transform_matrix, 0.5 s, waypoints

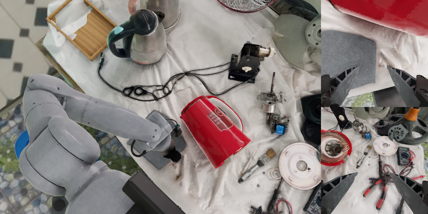R 267 -299 161, 58 14 -80, 25 -97 1, 78. L 198 70 57, 7 -25 -97, -9 -97 25, 66. Camera 89 14 1174, 18 17 -97, 68 -73 0
right matrix: 0.775 0.250 0.581 0.267 0.208 -0.968 0.140 -0.299 0.598 0.012 -0.802 0.161; gripper: 0.078
left matrix: 0.994 -0.089 0.065 0.198 -0.070 -0.965 -0.252 0.070 0.085 0.246 -0.966 0.057; gripper: 0.066

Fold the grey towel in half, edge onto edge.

left matrix: 0.990 -0.135 0.046 0.197 -0.126 -0.977 -0.174 0.057 0.068 0.166 -0.984 0.033; gripper: 0.030
